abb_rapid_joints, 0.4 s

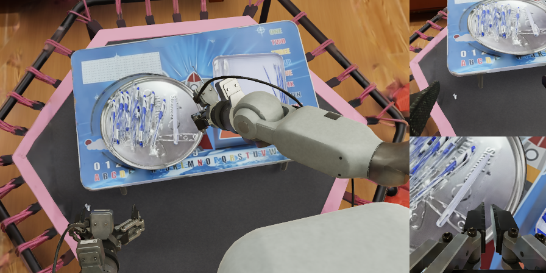R joints -15 67 -46 64 77 -30 17, 619 -9 52, 46 31 -83, 42 -90 -11, 10. L joints 92 -69 -24 -114 -18 25 -5, 410 217 128, 78 -10 -61, -13 -99 0, 100. Camera 22 93 1262, 41 -9 -91, -21 -98 0
T_ROB_R: MoveAbsJ [-15.2,67.3,-46.2,63.9,76.7,-29.8,16.6], vmax, fine, tool0;
T_ROB_R: g_MoveTo 10.3;
T_ROB_L: MoveAbsJ [91.9,-69.5,-24.0,-113.6,-17.5,25.2,-5.1], vmax, fine, tool0;
T_ROB_L: g_MoveTo 100.4;

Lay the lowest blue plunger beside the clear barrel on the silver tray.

T_ROB_R: MoveAbsJ [-4.2,66.0,-59.7,56.0,70.7,-32.9,-5.7], vmax, fine, tool0;
T_ROB_R: g_MoveTo 9.8;
